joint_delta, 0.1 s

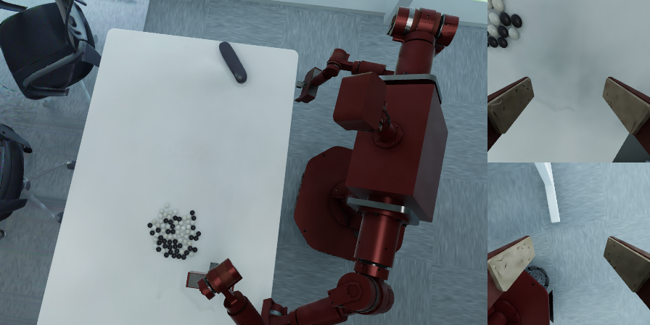R joints 118 -77 -86 -77 19 53 -8, 426 -398 -266, 32 3 -95, -2 -100 -3, 74. L joints 5 56 -56 -98 -57 120 43, 552 490 93, 1 1 -100, -99 -16 -1, 74. Base. Camera 487 352 1371, 6 -21 -98, -96 -28 0

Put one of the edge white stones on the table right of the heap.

B509496492
